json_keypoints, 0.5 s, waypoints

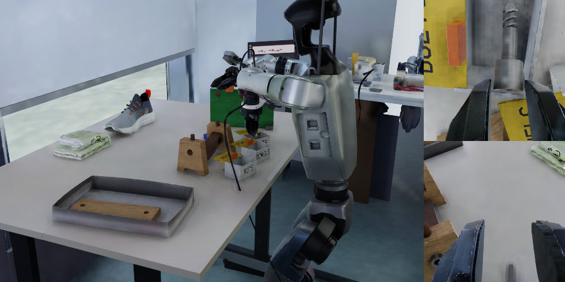R 385 -143 197, 42 84 -34, 89 -45 0, 29. L 250 -127 63, 4 -11 -99, -87 49 -9, 18. Camera -339 1240 549, 45 -83 -33, -88 -47 0
{"right": {"points": [334.7, -243.3, 237.7, 363.6, -131.6, 196.5, 407.2, -153.5, 196.6]}, "left": {"points": [245.5, -113.0, 182.5, 233.8, -117.6, 61.7, 266.5, -135.9, 65.1]}}

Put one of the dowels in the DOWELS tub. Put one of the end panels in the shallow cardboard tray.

{"right": {"points": [334.2, -243.0, 237.7, 363.2, -131.2, 196.6, 407.5, -153.8, 196.6]}, "left": {"points": [245.4, -112.9, 180.5, 229.4, -115.1, 59.2, 271.0, -138.5, 63.6]}}
